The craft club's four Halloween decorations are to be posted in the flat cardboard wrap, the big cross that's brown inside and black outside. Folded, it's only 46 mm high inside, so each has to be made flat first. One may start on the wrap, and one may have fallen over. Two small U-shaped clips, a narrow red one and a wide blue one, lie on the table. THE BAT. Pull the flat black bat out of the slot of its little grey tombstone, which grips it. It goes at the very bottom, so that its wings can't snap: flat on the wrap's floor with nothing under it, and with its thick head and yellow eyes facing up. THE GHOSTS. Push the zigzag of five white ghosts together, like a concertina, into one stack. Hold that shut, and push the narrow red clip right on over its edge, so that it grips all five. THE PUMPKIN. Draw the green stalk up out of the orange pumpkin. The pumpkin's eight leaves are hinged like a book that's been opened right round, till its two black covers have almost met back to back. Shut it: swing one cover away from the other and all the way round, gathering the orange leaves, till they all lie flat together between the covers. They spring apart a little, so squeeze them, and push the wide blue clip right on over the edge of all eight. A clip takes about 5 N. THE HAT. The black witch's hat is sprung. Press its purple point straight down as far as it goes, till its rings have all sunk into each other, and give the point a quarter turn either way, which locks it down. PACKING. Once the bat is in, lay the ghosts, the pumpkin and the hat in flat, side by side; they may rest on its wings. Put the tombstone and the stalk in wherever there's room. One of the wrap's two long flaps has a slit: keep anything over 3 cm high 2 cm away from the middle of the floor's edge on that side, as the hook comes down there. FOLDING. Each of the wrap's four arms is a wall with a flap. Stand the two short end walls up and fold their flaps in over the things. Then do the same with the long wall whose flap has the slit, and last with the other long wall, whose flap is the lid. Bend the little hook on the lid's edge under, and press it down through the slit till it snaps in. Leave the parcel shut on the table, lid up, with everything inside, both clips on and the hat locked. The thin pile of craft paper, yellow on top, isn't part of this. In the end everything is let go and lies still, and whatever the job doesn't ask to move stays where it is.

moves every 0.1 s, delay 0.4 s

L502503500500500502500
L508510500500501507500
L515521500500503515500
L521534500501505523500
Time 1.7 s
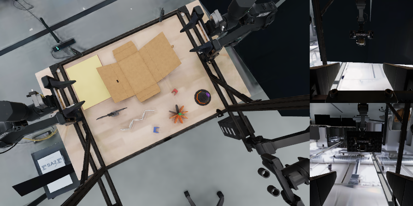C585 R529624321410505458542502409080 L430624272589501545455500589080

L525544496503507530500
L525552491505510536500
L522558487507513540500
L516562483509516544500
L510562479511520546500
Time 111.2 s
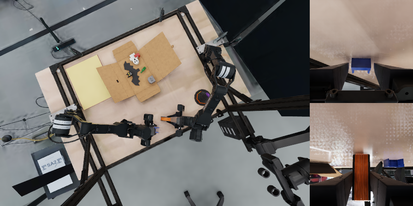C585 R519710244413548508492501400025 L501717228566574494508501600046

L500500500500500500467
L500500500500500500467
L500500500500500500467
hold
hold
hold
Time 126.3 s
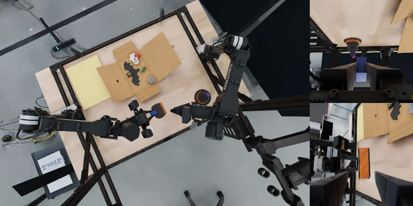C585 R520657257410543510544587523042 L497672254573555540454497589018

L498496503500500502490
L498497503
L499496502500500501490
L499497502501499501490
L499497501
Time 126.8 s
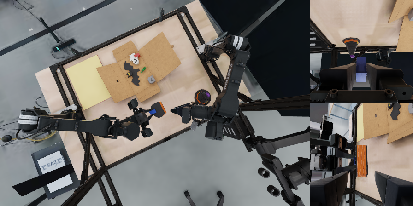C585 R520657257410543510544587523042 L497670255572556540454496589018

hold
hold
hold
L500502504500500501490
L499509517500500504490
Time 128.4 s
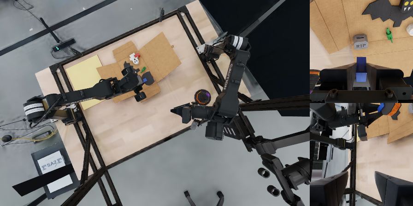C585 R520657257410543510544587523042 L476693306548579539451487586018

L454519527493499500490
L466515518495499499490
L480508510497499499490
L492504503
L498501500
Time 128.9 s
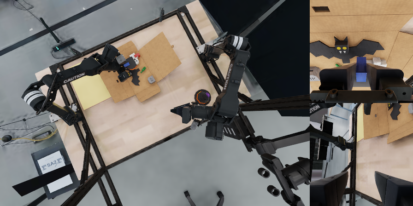C585 R520657257410543510544587523042 L448706329542586529448497585018

hold
hold
hold
R500499500500500499490 L500502499
R499500500500500499490 L500504499
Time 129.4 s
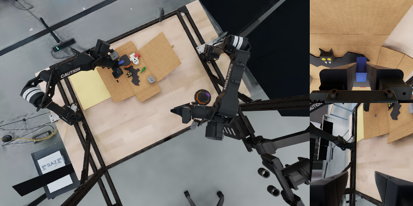C585 R520657257410543510544587523042 L443708331542586527447500585017

R500499499499500500493 L500505498
L500505499
L501505499
L501503500
L500503501
L500504501
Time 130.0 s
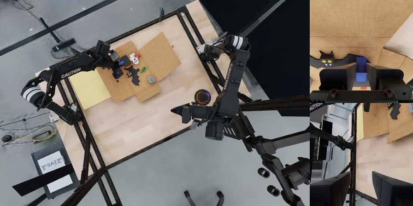C585 R520657257411544510545586523032 L443710331542587527447500585017

L500505500
L500505500
L499504501
L500502501
hold
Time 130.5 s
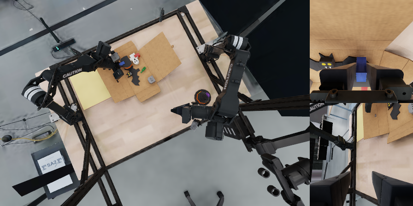C585 R520657257411544510545587523032 L444712330543587526448500585017

L500500500500500500514
L499500501500500500514
L499500501500500500512
hold
hold
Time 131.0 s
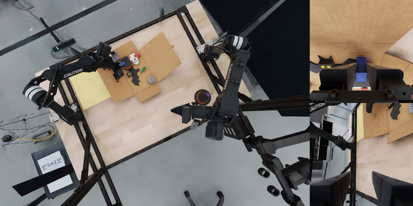C585 R520657257411544509545587523032 L444713330543587526448500585018

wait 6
L495490496
L489480493
L487473491
L486474491
L492484495
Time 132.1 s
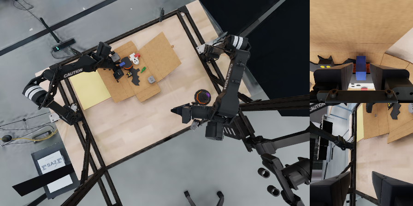C585 R520657257411544509545587523032 L443712330543586527447500585030

L497495498
hold
hold
hold
hold
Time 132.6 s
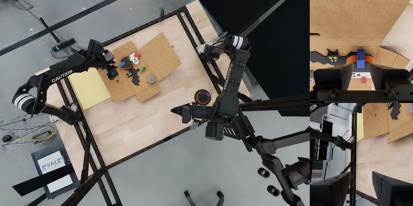C585 R520657257411544509545587523032 L438702327543586526447500585030

R502503500501500499500
R506507501500498496500
R512513501500496491500
R518520503500495486500
R525525504501494483500
R532529507501493480500
R537530509501492478500
R542531512501492476500
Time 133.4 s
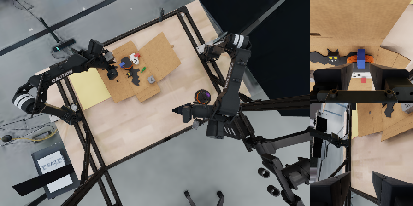C585 R523661257414551507551582524032 L438702327543586526447500585030

R546531515502492474500
R549529517502492473500
R551526520502493474500
R551522521502494475500
R548518522503495476500
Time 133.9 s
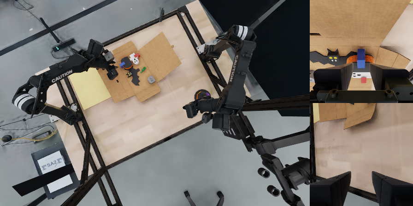C585 R543676263442582499577555534032 L438702327543586526447500585030

R544515522503495478500
R538511520503496481500
R532507517502497484500
R523504513501498488500
R514503508501499493500
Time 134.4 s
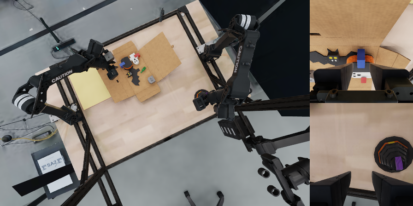C585 R567686274482598500588517544032 L438702327543586526447500585030

R506501503
hold
hold
hold
hold
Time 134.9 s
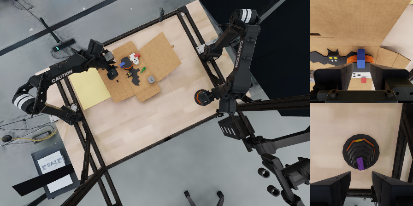C585 R578688279499600502589500546032 L438702327543586526447500585030

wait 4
R499506500
R498512500
R498513500
R499513501
R500514500
R500510500
R500504500500500500489
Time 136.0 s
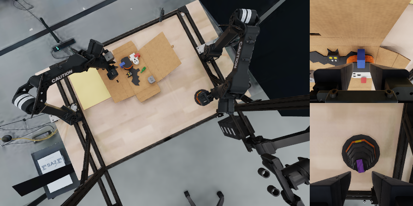C585 R577692279499600502589500546032 L438702327543586526447500585030

R500500500500500501489
R500501501500499500493
hold
hold
hold
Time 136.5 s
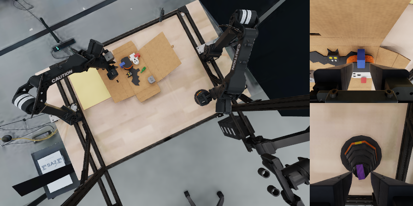C585 R577695280499600502589500546023 L438702327543586526447500585030

R501500500500500500478
R500500500500500500478
R500500500500500500489
R500500500500500500491
R500500499500500500491
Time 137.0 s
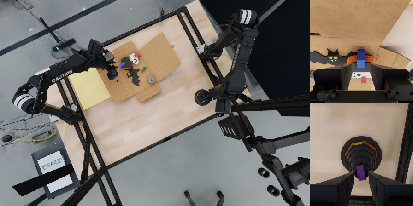C585 R577695280499600502588500547016 L438702327543586526447500585030

R500500500500500500491
R498497500
R496495500
R491496499
R487499499
R487500499
R491500500
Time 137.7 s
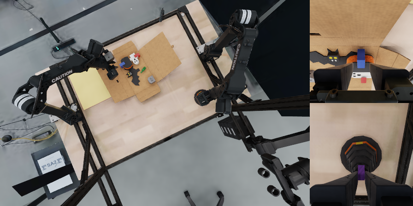C585 R576694279499600501589500546010 L438702327543586526447500585030

R495501499
R497507499
R499512500
R500515500
R500515500
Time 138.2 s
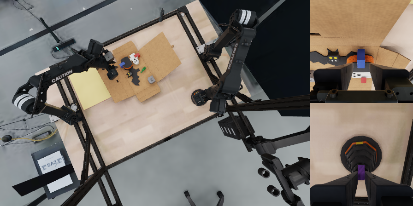C585 R571694279499600502589500546010 L438702327543586526447500585030

R500514500
R500512500
R500511500
R500511501
R500510501
